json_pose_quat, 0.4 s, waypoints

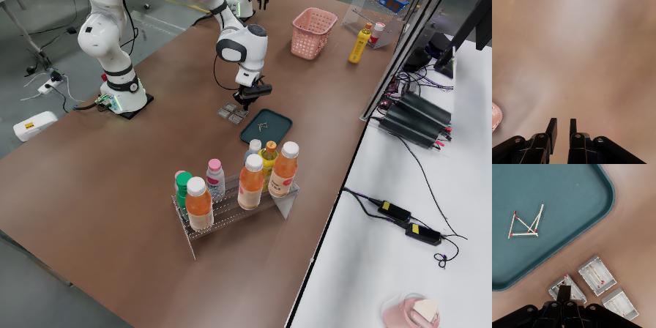R 488 -316 67, -5 0 -100, -62 -79 3, 1. L 320 124 292, 4 -7 -100, -80 -60 1, 18. Camera 888 -1139 884, -24 54 -81, 87 49 6
{"right": {"position": [0.488, -0.316, 0.067], "rotation": [0.009, 0.945, -0.326, -0.024], "gripper": 0.001}, "left": {"position": [0.320, 0.124, 0.292], "rotation": [0.021, 0.893, -0.448, 0.032], "gripper": 0.018}}

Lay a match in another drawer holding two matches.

{"right": {"position": [0.397, -0.301, 0.062], "rotation": [0.001, 0.996, -0.063, -0.062], "gripper": 0.000}}
